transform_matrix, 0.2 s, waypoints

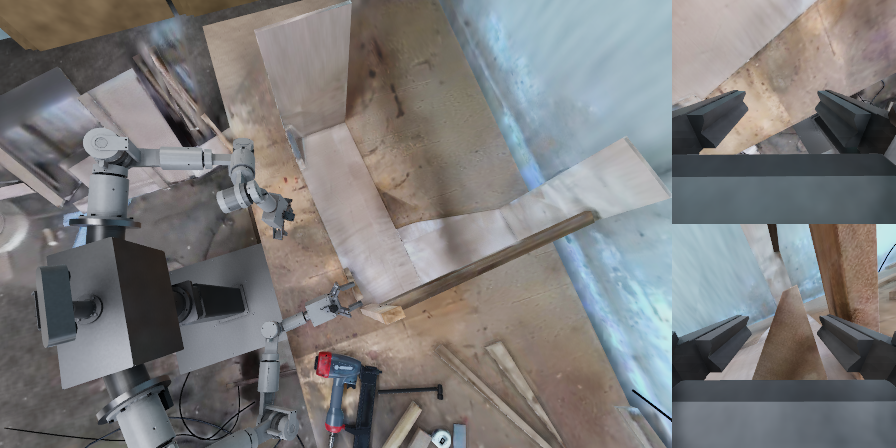R 604 -160 121, 99 10 1, 10 -92 -39, 72. L 428 156 255, 9 -4 -99, -49 -87 -1, 73. Camera 514 -156 1404, 7 22 -97, 95 -30 0
right matrix: 0.032 0.098 0.995 0.604 -0.387 -0.916 0.103 -0.160 0.922 -0.388 0.009 0.121; gripper: 0.072
left matrix: 0.866 -0.490 0.094 0.428 -0.489 -0.871 -0.042 0.156 0.103 -0.009 -0.995 0.255; gripper: 0.073

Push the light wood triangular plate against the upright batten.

right matrix: 0.037 0.102 0.994 0.525 -0.385 -0.917 0.108 -0.169 0.922 -0.387 0.005 0.119; gripper: 0.074
left matrix: 0.864 -0.496 0.093 0.426 -0.493 -0.869 -0.048 0.153 0.104 -0.004 -0.995 0.254; gripper: 0.074
